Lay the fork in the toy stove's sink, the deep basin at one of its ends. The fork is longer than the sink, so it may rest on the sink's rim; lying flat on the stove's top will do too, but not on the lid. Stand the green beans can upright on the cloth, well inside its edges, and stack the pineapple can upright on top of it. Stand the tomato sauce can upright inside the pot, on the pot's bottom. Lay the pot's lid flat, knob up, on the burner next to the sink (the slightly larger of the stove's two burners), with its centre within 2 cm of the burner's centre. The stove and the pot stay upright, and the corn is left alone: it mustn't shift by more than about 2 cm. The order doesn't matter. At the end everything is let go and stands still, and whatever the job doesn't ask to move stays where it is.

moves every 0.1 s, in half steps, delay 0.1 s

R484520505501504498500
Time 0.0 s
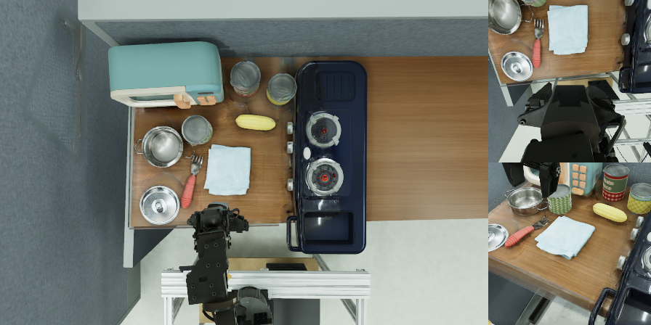C591 R489638225499600496400499508051

R468544510502504496500
R458560511501506498495
R451570508496504498495
R451572508497504496500
R468548501
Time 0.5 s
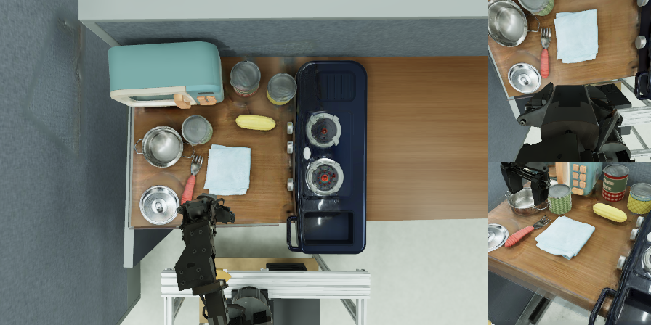C591 R481648230498600500402498517046

R468548501496502498500
R460558506500506500500
R452572506499504497500
R467552498
R470550497496500498493
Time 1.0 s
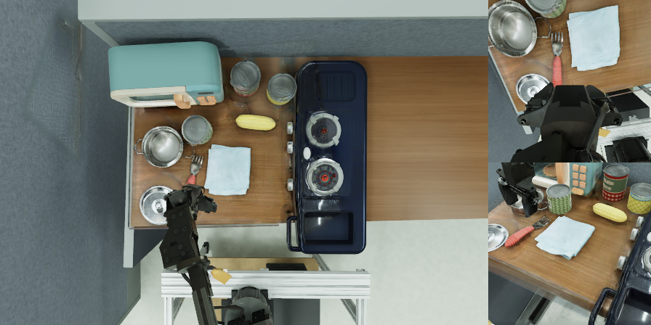C591 R473659232498600501402497522046

R469552504498504499493
R468556501497504496500
R471548498
R480534496
R487530495
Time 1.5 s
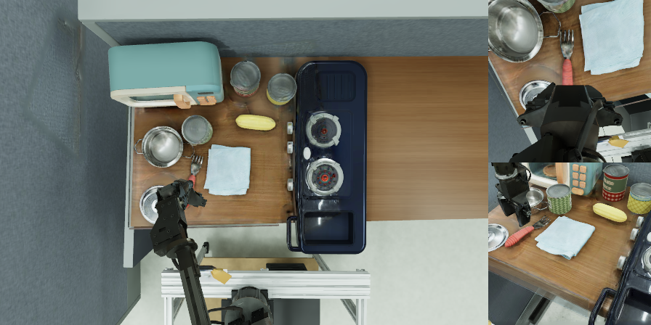C591 R468667233498600500404498526040

R490528497498500499500
R493528496
R493526496
R494524494
R494524494
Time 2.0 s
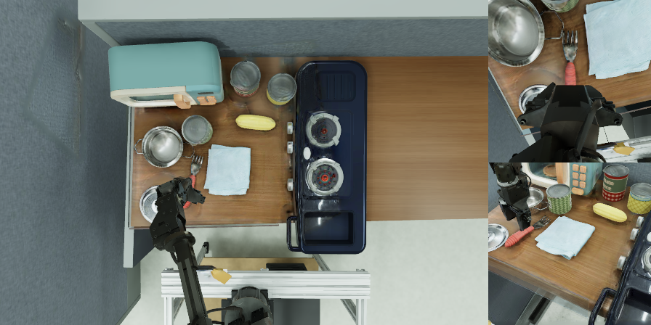C591 R467672235498600501404497527040

R493526492
R495524493
R496516491
R496510491
R496510491
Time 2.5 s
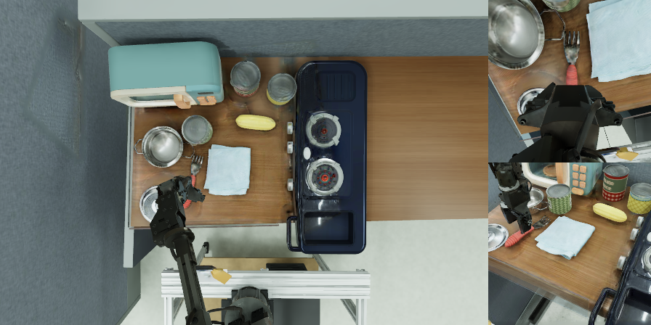C591 R466674235498600501404498527040

R496510491
R498510492
R498508495
R499504497
hold
hold
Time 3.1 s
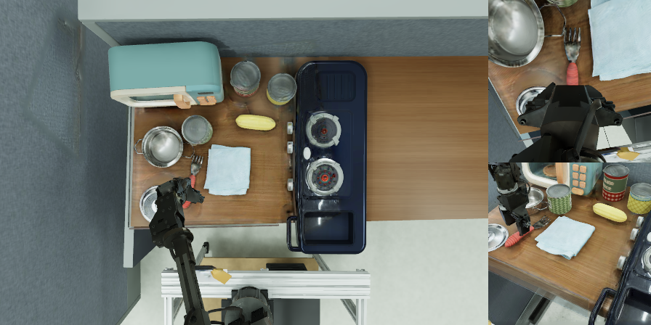C591 R465675234498600500403498526040

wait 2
R503506499
R505510496
R507512495
R506510497
R505512498
R503514499
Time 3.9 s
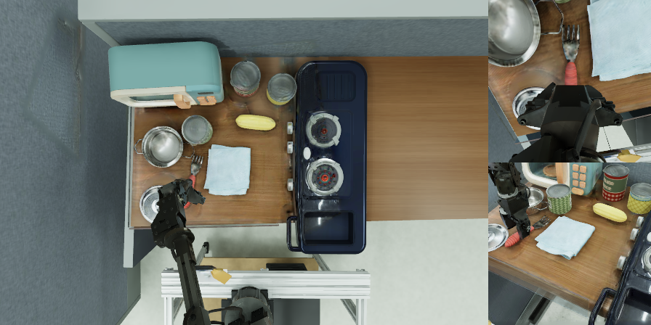C591 R466678233498600501404498526040

R503512499
R503514499
R504514500
R503514499
R502514501
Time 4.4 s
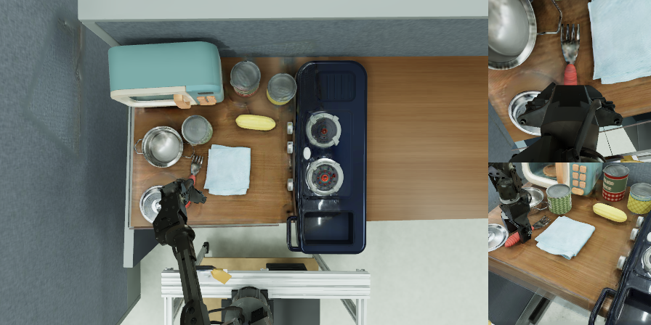C591 R466681233498600501404498526040

R502514501
R504514500
R504514500
R500500500
R500500500
R502504501
R502504501
R502498501
R502492501
R502494501500500500471
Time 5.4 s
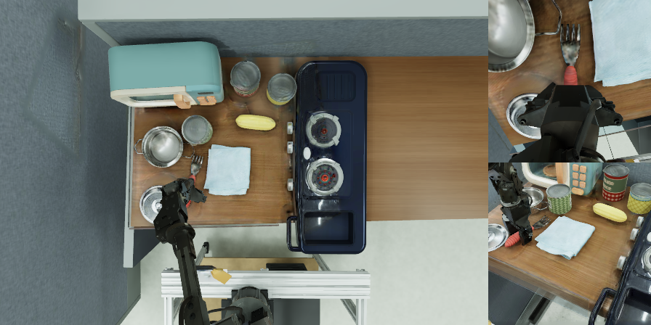C591 R466682233498600501404498527040

R502494501500500500471
R502496501500500500483
R502498501500500500490
R502498501500500500490
R503498499498500499490
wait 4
R500480500500516500490
R500460500500530500490
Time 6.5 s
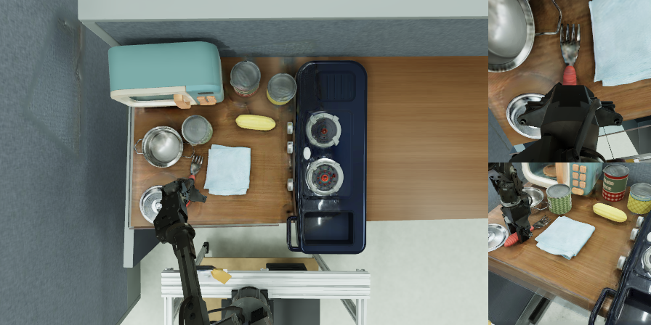C591 R466682232499600499405500530022

R501448503502536501490
R499442506504538502490
R522442501503534504490
R548442491500530504490
R566460490499530506490
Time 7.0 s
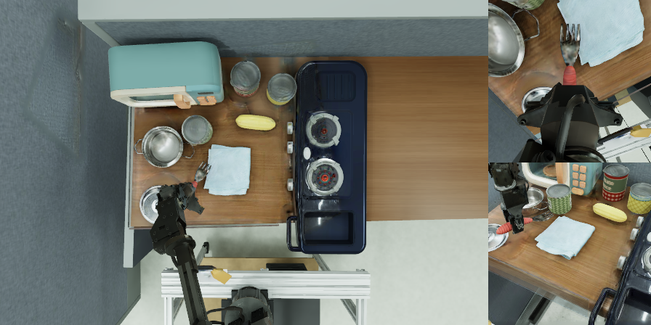C591 R471669231499600498416500555022

R575482483497528505490
R576490481495526504490
R552492487497518505490
R552492487497520505490
R562492481497522505490
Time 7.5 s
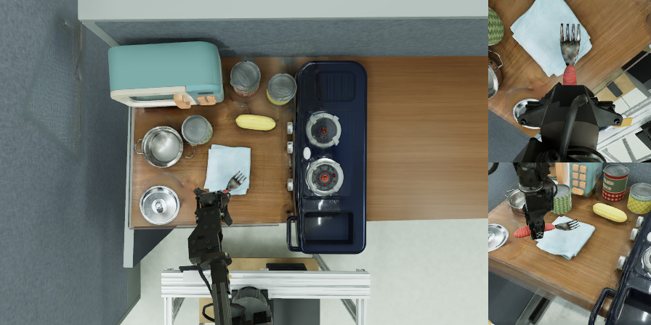C591 R485666227495600496428499569022

R575492479497526505490
R552494487497518505490
R552494487497518505490
R561494483497522505490
R575492479497526505490
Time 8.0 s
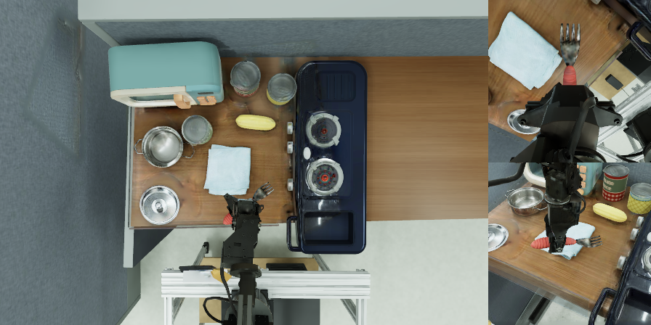C591 R501665223490599493441499580022

R553494485497520505490
R553494485499520506490
R561494483499522506490
R575494479497528505490
R553494485499520506490
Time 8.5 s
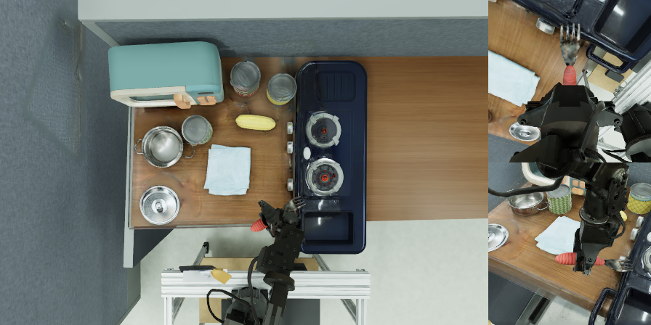C591 R516664217484598492455500589022

R552496487499520506490
R564492486499520506490
R576492484499524506490
R556496489500520504490
R553500490500522504490
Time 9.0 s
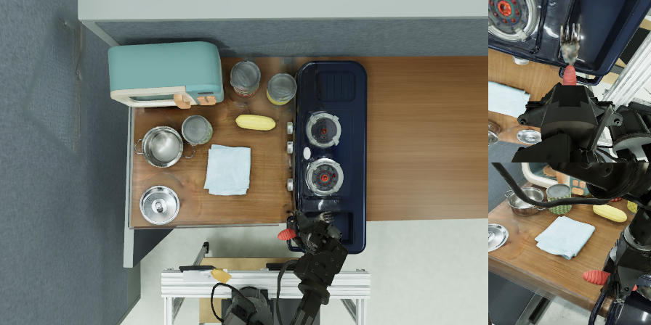C591 R530662213479598493470500595022

R553500490502522505490
R549500490503520504490
R525516495501520503490
R511528501502522501490
R505530503500520500490
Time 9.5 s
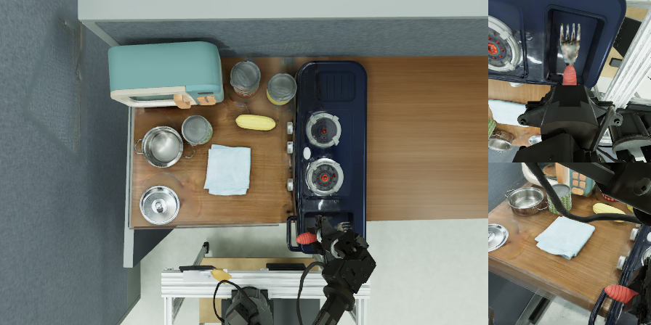C591 R538664211475597498484499599022

R504526500500518500490
R502520501502514501490
R502516501502510501490
R502518501500508500490
R502518501501508498490
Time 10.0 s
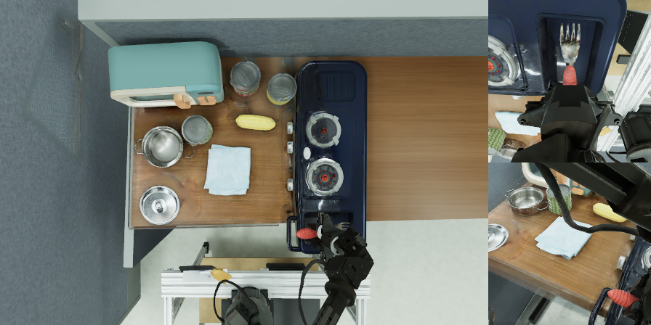C591 R538668211475597500493499600022

R500518500501508498490
R500516500500508500490
R499512502502506501515
R501506503502504501515
R502504501500504500511
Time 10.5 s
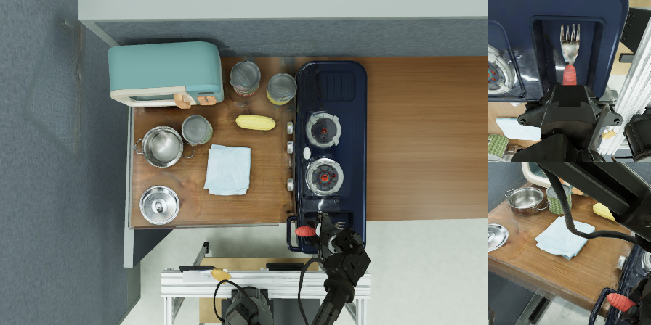C591 R538671211475597501497499600034

hold
hold
hold
hold
hold
hold
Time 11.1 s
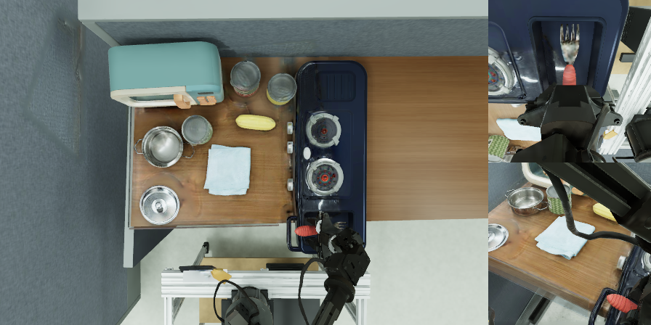C591 R538671211475597501498499600035

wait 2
R500476500
R498454499
R464442504502488496500
R439432513503476490500
R423450513503470490500
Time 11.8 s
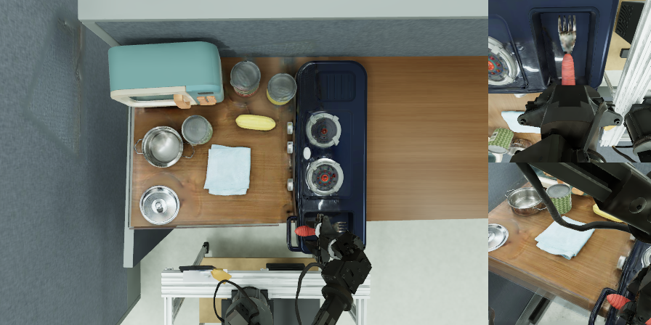C591 R533662213475597502497497600035

R418476509500470491500
R421486503499472493500
R449490502501478494500
R448494504501478494500
R436498505499476493500
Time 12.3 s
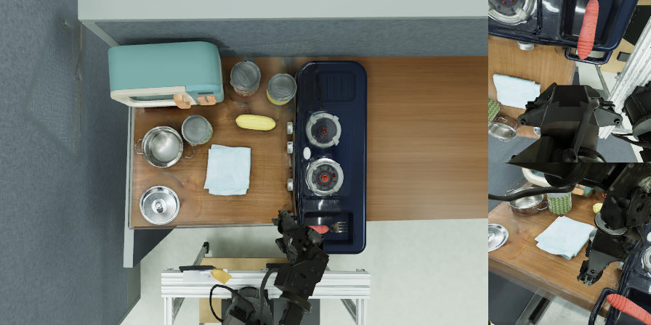C591 R517659214479598498480498598035

R424498507502470492500
R450496505501478494500
R448496504501478494500
R437498507504476493500
R423498509505470491500
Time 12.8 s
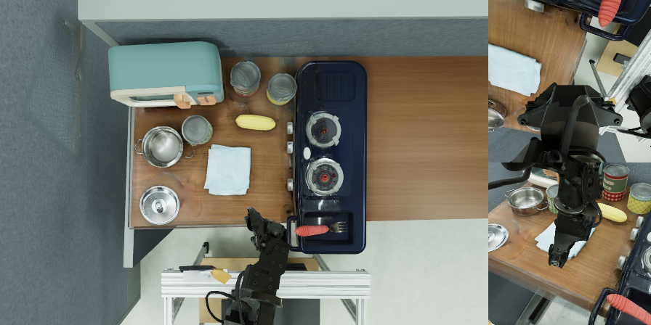C591 R501659216483598495464499593035

R449498502503478495500
R448498504503476495500
R438498510504476493500
R424500512506470494500
R447498510505478496500
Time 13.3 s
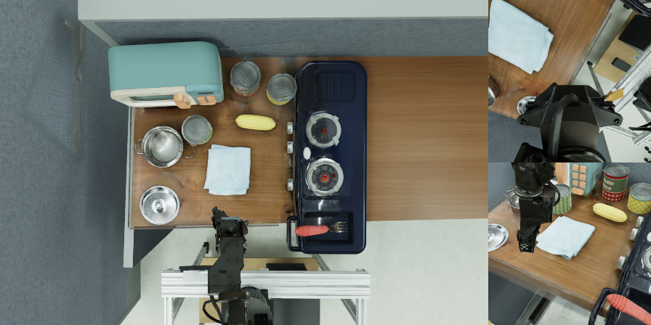C591 R488659217488599494451499587035

R448502509506478494500
R437506512506476494500
R424510512506472494500
R448506509505480496500
R448510509505480496500
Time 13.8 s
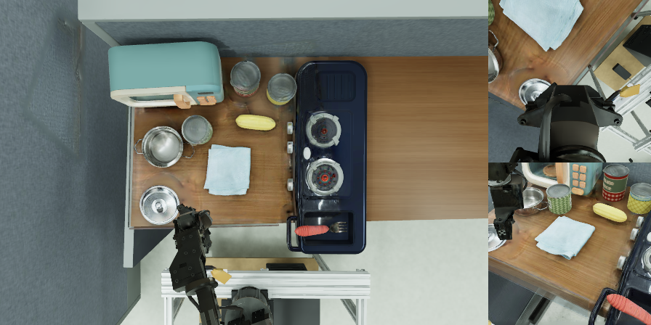C591 R473661219492600494436499577035

R439516513506478494500
R426522511506472494500
R449514507505480496500
R452516506505482498500
R448520509506480497500
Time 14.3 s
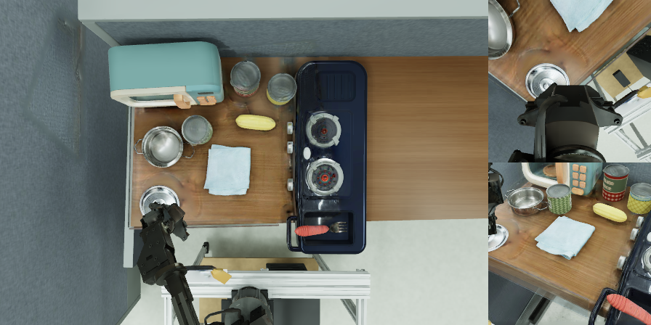C591 R460665221496600497427499568035

R446522508505480496500
R455518508504484497500
R468510508505488498500
R479512505505492498500
R485516503503494499500
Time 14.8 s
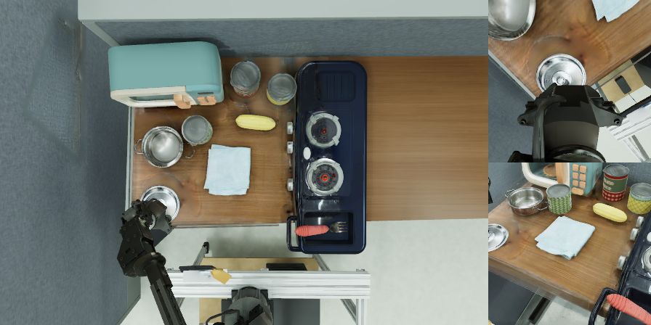C591 R451670222498600498421499561035

R488516505503494499500
R491512504503494499500
R489510503503494499500
R489510503503494499500
R489510503503494499500
